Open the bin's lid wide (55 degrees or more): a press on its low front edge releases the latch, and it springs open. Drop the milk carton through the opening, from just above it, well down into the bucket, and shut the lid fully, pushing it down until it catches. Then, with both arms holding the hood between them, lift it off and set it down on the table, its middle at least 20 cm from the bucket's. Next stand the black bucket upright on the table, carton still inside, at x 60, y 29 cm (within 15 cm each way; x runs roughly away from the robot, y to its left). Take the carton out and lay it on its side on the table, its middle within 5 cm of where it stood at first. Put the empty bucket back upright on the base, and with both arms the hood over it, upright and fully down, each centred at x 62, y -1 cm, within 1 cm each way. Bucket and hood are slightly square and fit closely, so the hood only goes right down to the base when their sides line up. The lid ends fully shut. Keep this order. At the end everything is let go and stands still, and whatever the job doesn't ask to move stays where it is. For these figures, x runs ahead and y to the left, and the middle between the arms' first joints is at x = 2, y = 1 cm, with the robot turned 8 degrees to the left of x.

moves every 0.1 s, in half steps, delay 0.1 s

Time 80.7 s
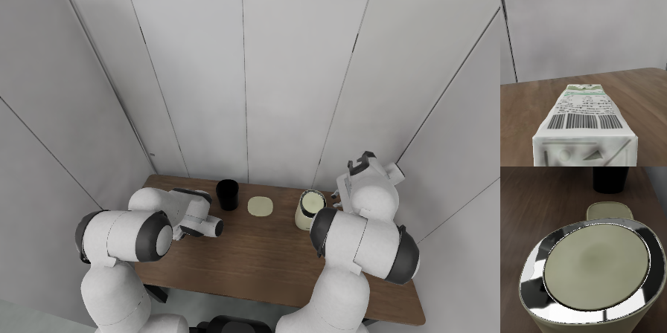C546 R585711397436577506509500600031e553620308 L398743398418539541545502589038e418622316

L497506491
L497504491
L500504492
L500502492
L502502493
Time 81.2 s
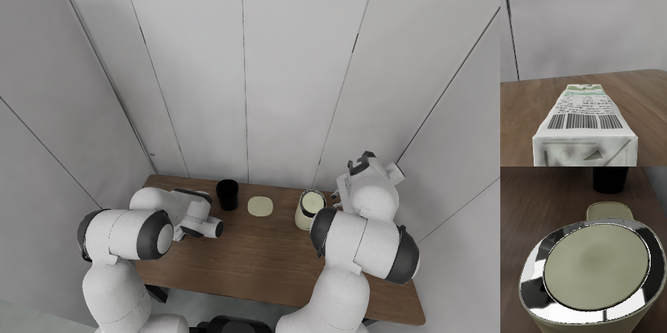C546 R585711397436577506509500600031e553620308 L398743397417538541544499590038e418623317

L500500494
L500498494
L500498494
L499498496
L499498496
L499496499
L499496499
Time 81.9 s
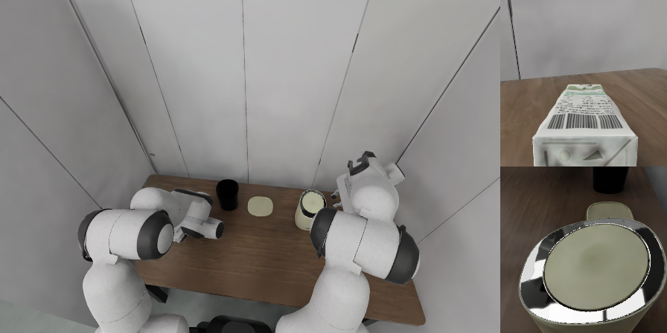C546 R585711397436577506509500600031e553620308 L398744396417538541544500590038e418623317

L500496500
L500496500
L500496500
L500496500500500500519
L497496500500500500519
L497496500500500500513
L499496499
hold
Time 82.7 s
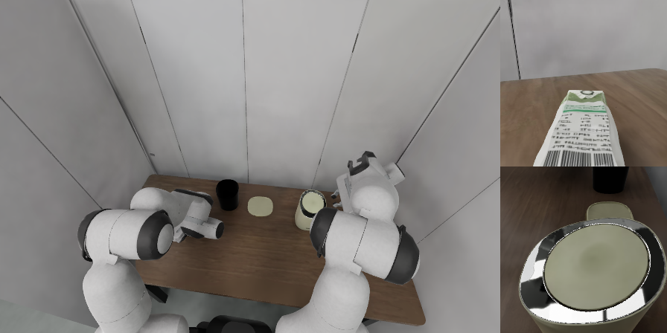C546 R585711397436577506509500600031e553620308 L398744397417537541544500590053e418623317

hold
hold
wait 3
L499478501496500493500
L501454501492500486500
L501414501485500475500
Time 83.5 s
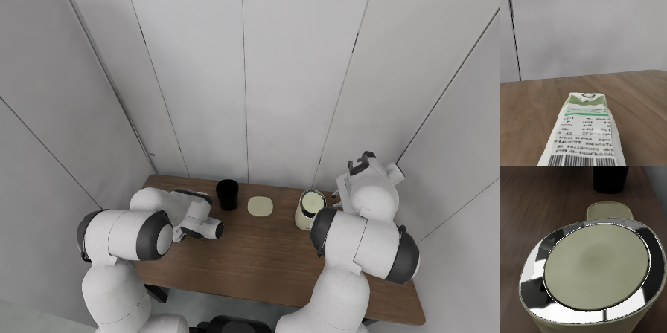C546 R585711397436577506509500600031e553620308 L398742397418539542545499589053e418621312

L502378496480500467500
L507354496479498460500
L513342496479498457500
L536366510480496453500
L557398526482494451500
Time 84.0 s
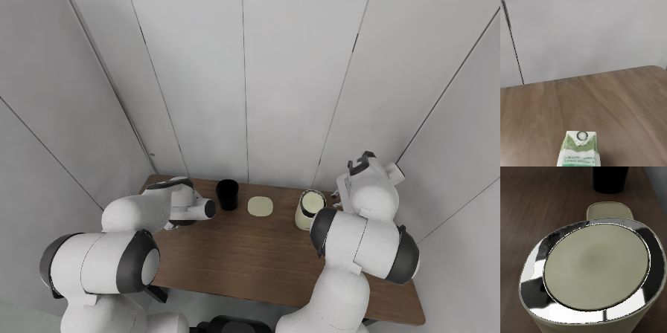C546 R585711397436577506509500600031e553620308 L399719398428561534543500590053e417614295

L576444544483492456500
L585480563484490460500
L594504574484490463500
L596516580483488464500
L597520584481488465500
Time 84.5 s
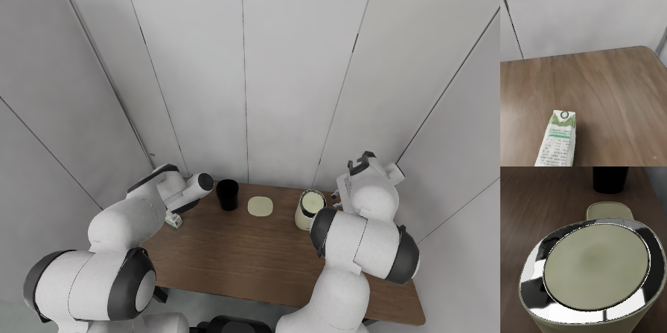C546 R585711397436577506509500600031e553620308 L412709403443578526537496593053e419612289

L597520587481488465500
L599518588483488467500
L597514587483488467500
L597514587483488467500
L599512586483488464500
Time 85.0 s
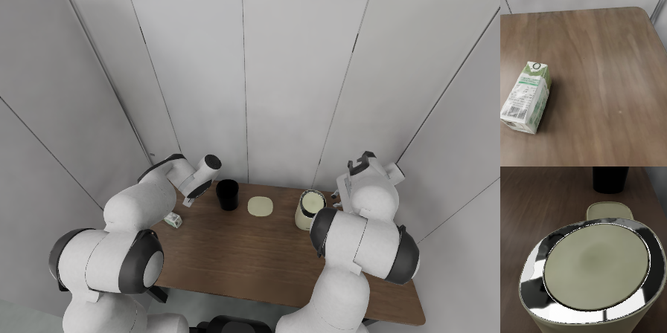C546 R585711397436577506509500600031e553620308 L427709414457589516528496596053e419616301

L599512586483488464500
L600512584483488464500
L600512584483488464500
L603512584483490464500
L603512584483490464500
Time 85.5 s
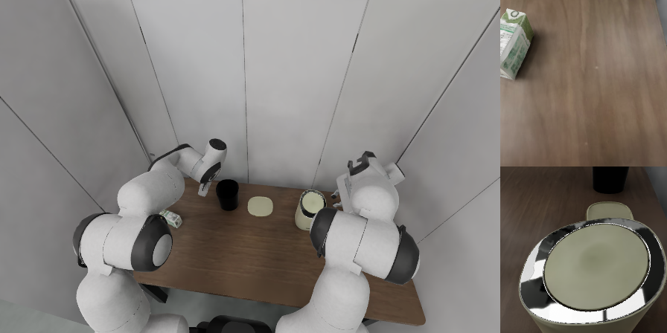C546 R585711397436577506509500600031e553620308 L442709425473596507519498598053e420621313

L603514584482490463500
L603516584483490461500
L602518583484490463500
L588542574486492467500
L574560562488494473500
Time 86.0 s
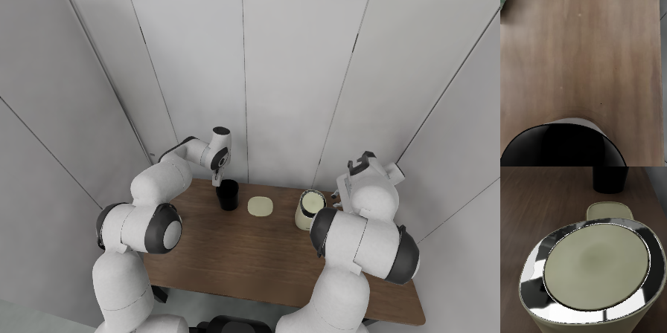C546 R585711397436577506509500600031e553620308 L457710436491600500512501599053e421630325

L555562547489496480500
L540564534492498486500
L532556525495498488500
L528550521498498489500
L526538519499498490500
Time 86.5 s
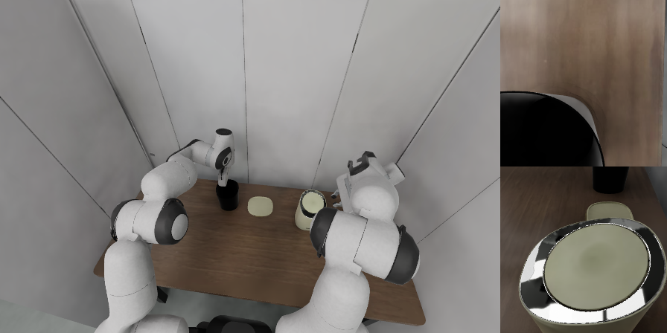C546 R585711397436577506509500600031e553620308 L461719439495600496511505599053e422636333

L525536518499498490500
L523534516499498490500
L522534515499498490500
L522536515500498492500
L521536513500498492500
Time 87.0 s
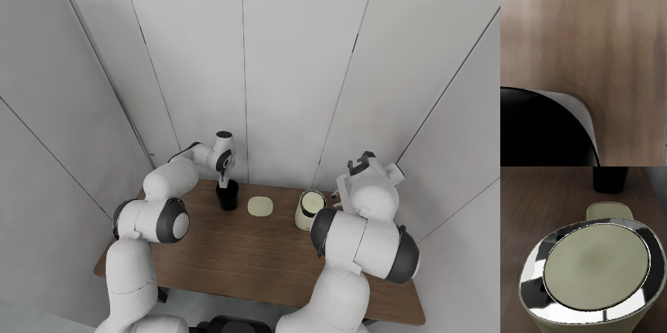C546 R585711397436577506509500600031e553620308 L462723440496600496511505599053e422638334

L521538513499498493500
L519534512499498493500
L517528512499498493500
L517522512500498494500
L517518512500498494500
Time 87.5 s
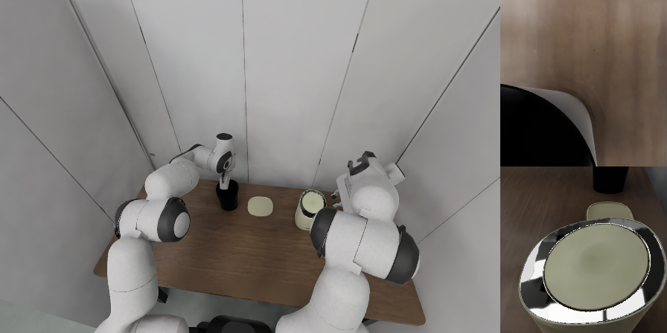C546 R585711397436577506509500600031e553620308 L462726440497600495511505599053e422639335

L517516512500498494500
L517516512500498494500
L515516510500498494500
L512512510
L507506510
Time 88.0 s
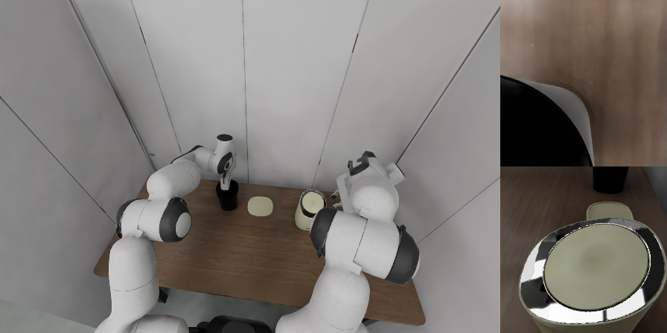C546 R585711397436577506509500600031e553620308 L464728440499600495511505599053e423640336

L503500509
L500496506
L499496501
L499496499
L499498496
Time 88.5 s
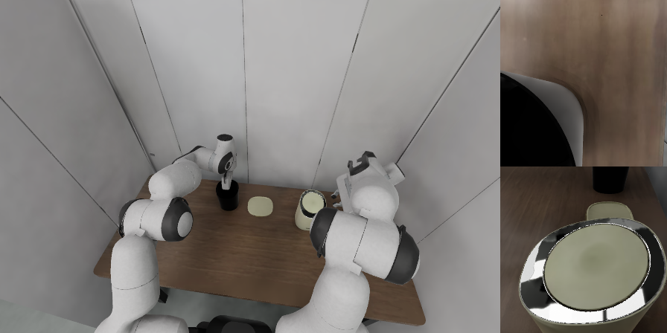C546 R585711397436577506509500600031e553620308 L464728442500600496510504599053e424641337

L499498496
L499500496
L499500496
L499500496
L499498496
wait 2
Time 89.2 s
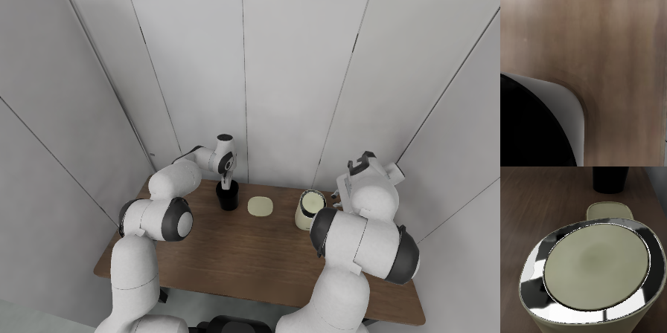C546 R585711397436577506509500600031e553620308 L464728442500600495511505599053e424641337

L499498499500500500494
L499498499500500500494
L499498499500500500489
L499498499500500500489
L499498499500500500489
L499498499500500500489
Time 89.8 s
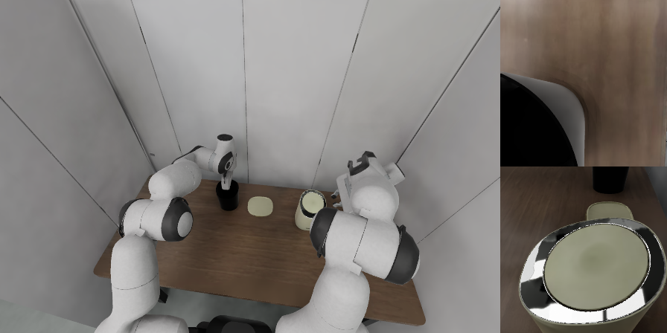C546 R585711397436577506509500600031e553620308 L464728442500600495511505599026e424641337

L499498499500500500489
L499498499500500500489
L499498499500500500495
L499498499500500500492
L499498499500500500495
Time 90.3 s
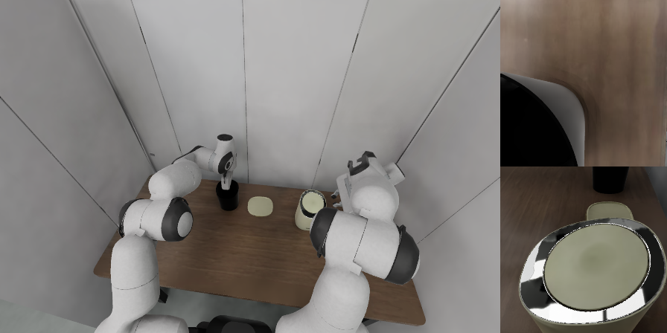C546 R585711397436577506509500600031e553620308 L464728442500600495511505599001e424641336

hold
hold
hold
L499500499500500500504
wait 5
L501478499
L503456497
L530446494
L557444491
L565458494
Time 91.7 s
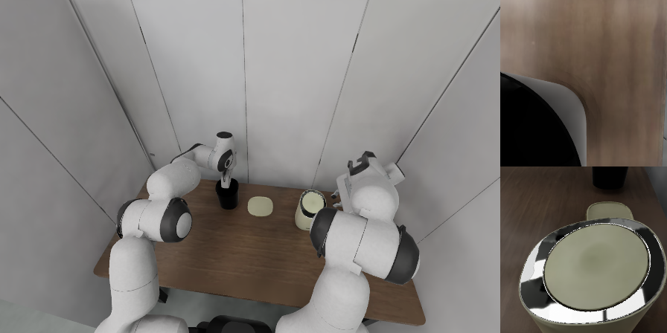C546 R585711397436577506509500600031e553620308 L466722440500600495511505599001e424639335

L582476494
L591492495
L596502495500492500500
L602506498500492500500
L605510501500490500500
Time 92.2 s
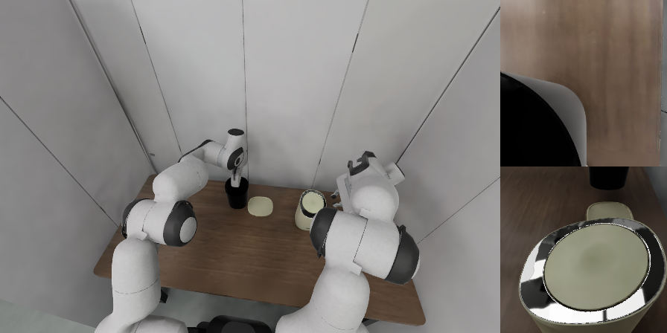C546 R585711397436577506509500600031e553620308 L481717436500600495513505599001e429639333

L605510504500492500500
L604514507500492500500
L600516508500492500500
L592518510501490501500
L570516514501490501500
